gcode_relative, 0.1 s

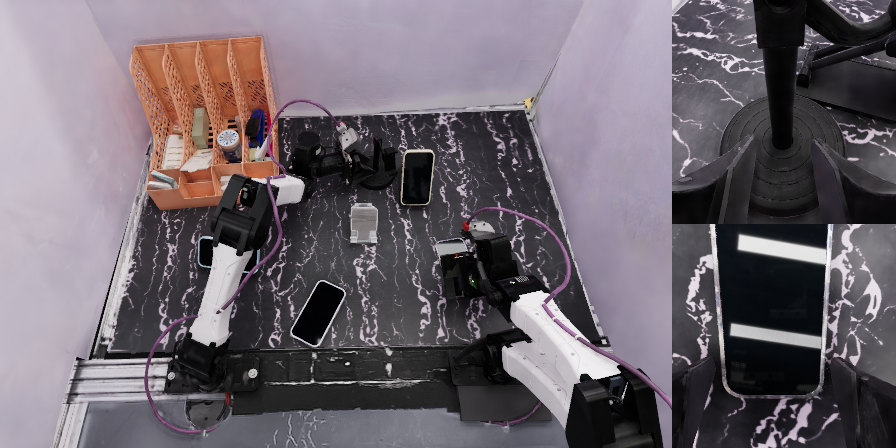R 196 -268 25, 58 9 -81, 16 -99 1, 88. L 527 -60 53, 31 -94 -13, -95 -31 0, 43. Camera -183 17 957, 50 1 -86, -2 -100 -3

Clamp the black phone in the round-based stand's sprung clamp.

T1 G91 G1 X-0.1 Y-0.3 Z-1.9 A0.0 B0.3 C0.0 S88.6
T2 G91 G1 X1.1 Y-3.1 Z-0.3 A0.0 B0.0 C0.0 S41.7
